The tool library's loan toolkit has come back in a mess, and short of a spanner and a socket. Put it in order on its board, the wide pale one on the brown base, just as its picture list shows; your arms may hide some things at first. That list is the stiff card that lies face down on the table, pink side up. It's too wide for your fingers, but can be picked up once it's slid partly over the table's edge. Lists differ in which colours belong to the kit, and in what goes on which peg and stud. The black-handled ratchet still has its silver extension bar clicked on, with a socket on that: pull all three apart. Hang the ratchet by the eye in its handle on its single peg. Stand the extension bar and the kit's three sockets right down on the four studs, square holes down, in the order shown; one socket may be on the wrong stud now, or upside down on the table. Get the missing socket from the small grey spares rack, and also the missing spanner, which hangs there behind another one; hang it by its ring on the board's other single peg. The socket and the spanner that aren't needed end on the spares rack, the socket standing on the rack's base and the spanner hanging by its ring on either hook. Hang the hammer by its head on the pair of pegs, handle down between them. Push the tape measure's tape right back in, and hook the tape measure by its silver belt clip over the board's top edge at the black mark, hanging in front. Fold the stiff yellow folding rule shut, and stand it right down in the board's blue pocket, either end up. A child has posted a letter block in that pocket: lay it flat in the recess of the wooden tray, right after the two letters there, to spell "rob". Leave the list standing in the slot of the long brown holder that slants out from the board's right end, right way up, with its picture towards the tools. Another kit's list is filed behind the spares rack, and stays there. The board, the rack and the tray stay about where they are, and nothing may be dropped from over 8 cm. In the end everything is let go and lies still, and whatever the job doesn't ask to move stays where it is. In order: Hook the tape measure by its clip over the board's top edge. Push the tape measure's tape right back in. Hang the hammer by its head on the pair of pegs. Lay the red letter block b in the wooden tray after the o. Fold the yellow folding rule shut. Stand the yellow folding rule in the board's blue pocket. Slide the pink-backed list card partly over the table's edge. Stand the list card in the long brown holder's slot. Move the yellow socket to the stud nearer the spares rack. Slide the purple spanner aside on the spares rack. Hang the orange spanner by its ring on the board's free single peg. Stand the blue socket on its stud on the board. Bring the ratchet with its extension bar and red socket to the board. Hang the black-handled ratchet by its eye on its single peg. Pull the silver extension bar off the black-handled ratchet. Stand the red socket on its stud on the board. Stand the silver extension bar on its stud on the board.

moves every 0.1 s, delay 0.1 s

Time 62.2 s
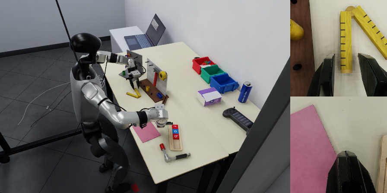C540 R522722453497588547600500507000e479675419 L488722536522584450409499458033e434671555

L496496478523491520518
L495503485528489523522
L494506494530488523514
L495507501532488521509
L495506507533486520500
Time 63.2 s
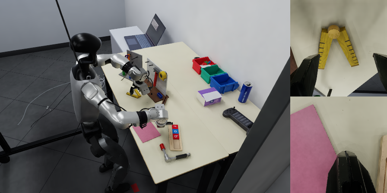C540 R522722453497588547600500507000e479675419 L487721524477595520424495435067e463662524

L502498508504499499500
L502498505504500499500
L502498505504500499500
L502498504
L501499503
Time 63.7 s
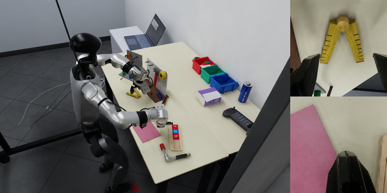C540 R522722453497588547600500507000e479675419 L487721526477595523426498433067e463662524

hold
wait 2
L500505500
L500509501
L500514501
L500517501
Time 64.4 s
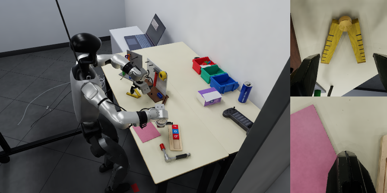C540 R522722453497588547600500507000e479675419 L487722527477594524426499432067e463663524

L500516500
L501513500
L501508500
L500504500
L499502500499500500460
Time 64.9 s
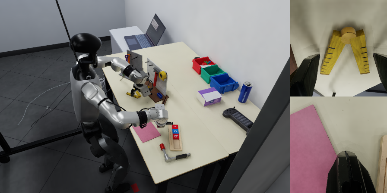C540 R522722453497588547600500507000e479675419 L488727527477594524426499432067e463666523

L499503499499500500460
L498503499499500501460
L498503498499500501464
L498502498499501501470
L498502499499501501470
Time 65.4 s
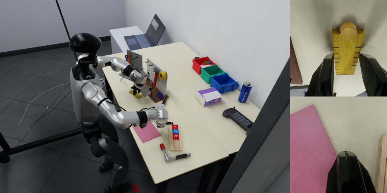C540 R522722453497588547600500507000e479675419 L488727528478595524427500432030e463666523

L498502498499501501470
L498502499
L498502499
L498502499
L498502499
L498502499
L498502499
L498502499
L498502499
L498495499
L498487499
L500477502494507498490
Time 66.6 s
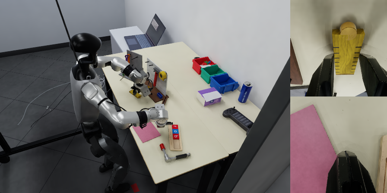C540 R522722453497588547600500507000e479675419 L488726528478595524426499433030e462665525

L502469507489514494490
L502469507481522490490
L504472501476527487490
L506472498471525482490
L509471495469522480490
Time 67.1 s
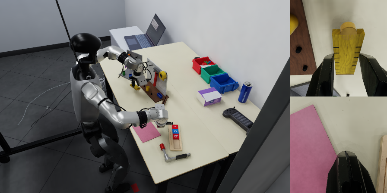C540 R522722453497588547600500507000e479675419 L487715534492599506413496450030e454656542

L510471492467513477490
L514470489467506475490
L515471487468495475490
L518470485469489475490
L520473484472481476490
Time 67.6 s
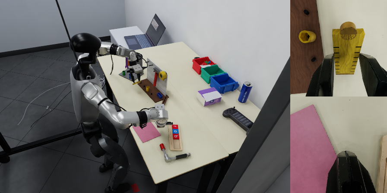C540 R522722453497588547600500507000e479675419 L489708535521591463410503456030e436658556

L521474484475476477490
L522477483478473478490
L522479484480470480490
L523481484483468481490
L524482485484467481490
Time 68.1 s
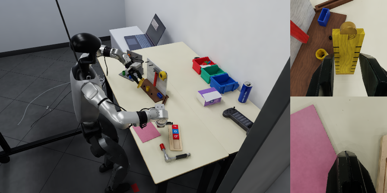C540 R522722453497588547600500507000e479675419 L497704530565563458441506419030e426666558

L525484485487466482490e501531495
L526485486488465483490
L528486487491464484490
L529488492494462485490
L530493492496461488490
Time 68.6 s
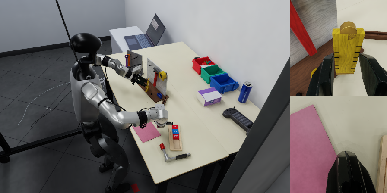C540 R522722453497588547600500507000e479675419 L507703523589544487485500401030e429679554

L530499496498460491490
L530501500502462494490
L528501502504465496490
L522500504505473498490
L516500505504479499490
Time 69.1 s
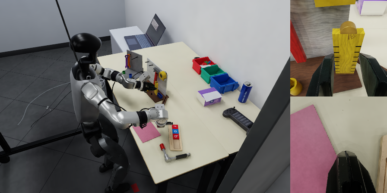C540 R522722453497588547600500507000e479675419 L520705517587537533536498407030e446691535

L509498505503488499490
L505496503501494498490
L502493503500499497490
L502492500
L502492497
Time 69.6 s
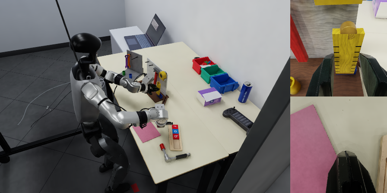C540 R522722453497588547600500507000e479675419 L523706519581536547550502413030e450691527

L502493497
L502494498
L501495499
L501496499
L501498499
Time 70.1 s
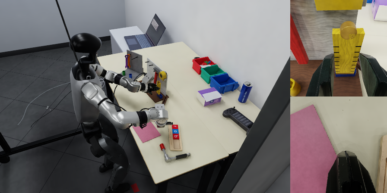C540 R522722453497588547600500507000e479675419 L523705519582535546549500413030e450691527

hold
hold
hold
L503501502
L506501503
L508503504
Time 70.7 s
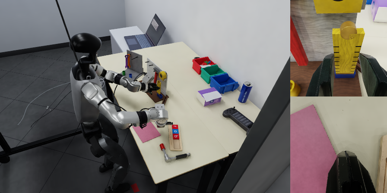C540 R522722453497588547600500507000e479675419 L524704519582534547550500413030e450690527

L507504503
L504504502
L502501500
hold
hold
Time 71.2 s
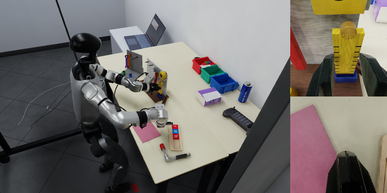C540 R522722453497588547600500507000e479675419 L526705520581534547550500413030e451690527

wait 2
L500502499
L500503498
L500505498
L499507499
L499508500
L498508500
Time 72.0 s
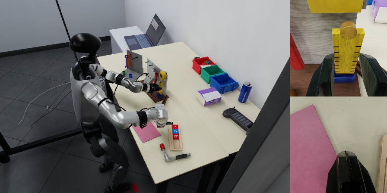C540 R522722453497588547600500507000e479675419 L526706520582534547550500413030e451690526

L499510500
L499512499
L499514500
L499515500
L499515500
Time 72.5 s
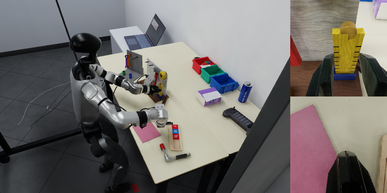C540 R522722453497588547600500507000e479675419 L526710520582534547550500413030e451691525

L499514500
L499510500
L499506500
L499504500
L499503500
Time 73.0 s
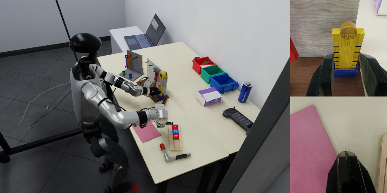C540 R522722453497588547600500507000e479675419 L526713520582534547550500413030e450692524

L499503500
L498503500
L499503500
L499503499
L499503499
L499502500
L499502500
L499502500
L499502500
L499502500
L499502500
L499502499
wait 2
R500506500 L499501500500499500514
R500513500 L499501500500499500514
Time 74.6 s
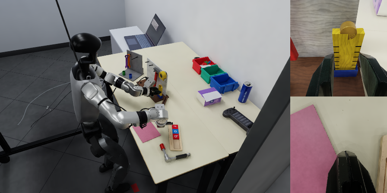C540 R522722453497588547600500507000e479675419 L526713520582533547550500413031e450692524

R499518499 L495499497500500500512
R498520498 L493490495
R492514494 L485486489498504497500
R487508493 L480484487498507498500
R484501492 L478482490496518496507
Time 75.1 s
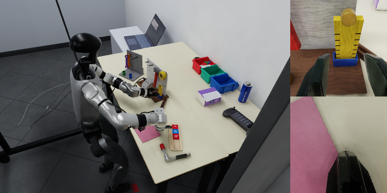C540 R520728452497588547600500506000e477677418 L521714518582535545548501412043e446694527

R483501493 L479482491495528494507
R483501494 L473480492496533489510
R482501494 L469477486496535485506
R482501493 L462473484498530482508
R482500493 L460469486500526480505
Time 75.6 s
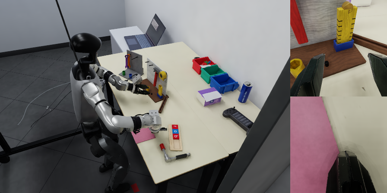C540 R514728448498588547600499507000e472675412 L508711518595530510512495401055e431693544

R484500494 L461470485501520482500
R485501495 L464472488502514484500e463491510
R491501498 L471475488501510488500e471494505
R495501499 L476478492501507490500
R498501500 L483479495501505491500
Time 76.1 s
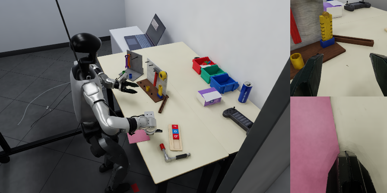C540 R508728446497588547600499507000e468672408 L491705514598515487487497401059e413689551

L486483495501503493500
L492487497500502495500
L496491498500501496500
L499493500
L500494500
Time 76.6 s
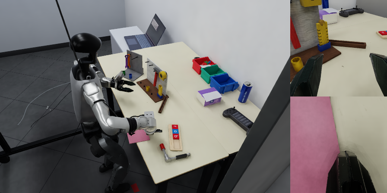C540 R508728446497588547600499507000e468672408 L487702512598510483483499401059e409687552

L500494500
L500495500
L500496500
L500497500
L500498500
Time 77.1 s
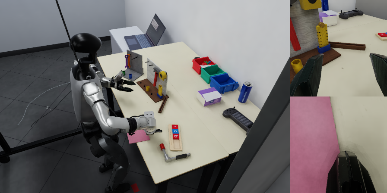C540 R508728446497588547600499507000e468672408 L487701512598508483483499401059e409687552

hold
hold
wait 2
R503497502
R507493504
R508485504
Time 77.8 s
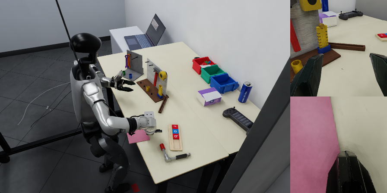C540 R508727446496588547600501507000e468672408 L487700512598508483483499401059e409687552

R508478503
R505477503504498488514
R506477507509496477507
R505482510513494467506
R508482515515493461500
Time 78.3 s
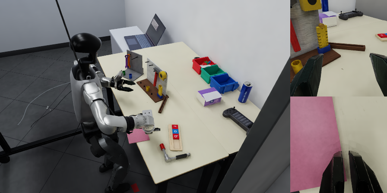C540 R507723445508586550599486508006e463668404 L486700512598508483483499401059e409687552

R504481515515492458506
R502479514514492456505
R495477513512492456509
R488477510511492456507
R476478507508491457512
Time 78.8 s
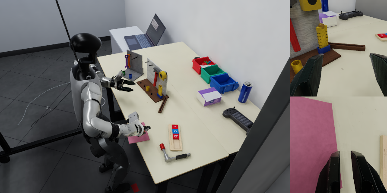C540 R503720447547561564575434507017e447667400 L486700512598508483483499401059e409687552

R467480505507491458509
R454484503505489459512
R446488501504488460507
R442497500504487465500
R443506499505488470500e468520516
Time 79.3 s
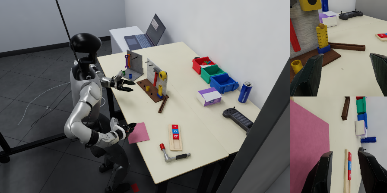C540 R485714446564519574523403505031e429673401 L486700512598508483483499401059e409687552

R452517501505489479500e482524515
R460523502505490484500
R477527502503493492500
R489530502502496498500
R496526502
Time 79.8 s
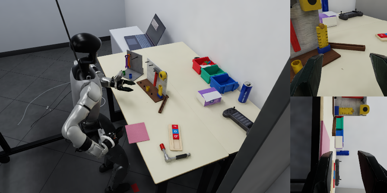C540 R474721446559499581498400501031e424682406 L486700512598508483483499401059e409687552

R496522502501499503500
R494513502
R494507502
R494502502
R495501503
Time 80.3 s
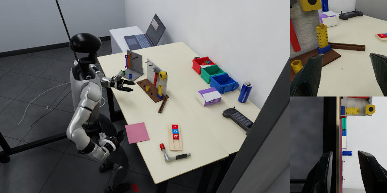C540 R474727445558500581499400501031e427687408 L486700512598508483483499401059e409687552

R496501503
R495501503
R496501503
R498500502
R498500501
hold
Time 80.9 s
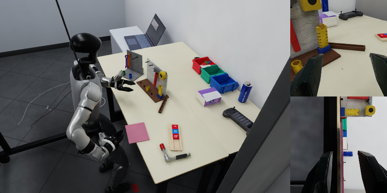C540 R473727446558500582500400500031e427687408 L486700512598508483483499401059e409687552

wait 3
R506502501
R512503503
R518503504
R520503503
R520501502
R519501501
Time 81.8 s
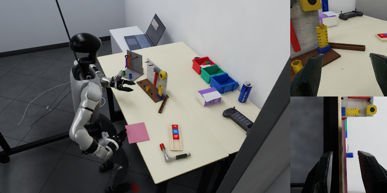C540 R479728449557499582500400499031e430689409 L486700512598508483483499401059e409687552

R513500499
R508499498
R505499497
R505499497
R504499497499501499469
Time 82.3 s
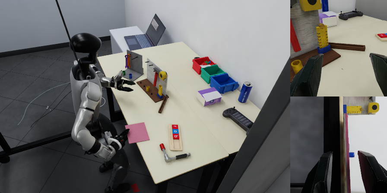C540 R481728449557500582501400499031e432690409 L486700512598508483483499401059e409687552

R504499497499501499469
R504499498499501499481
R503499499
R502500500
hold
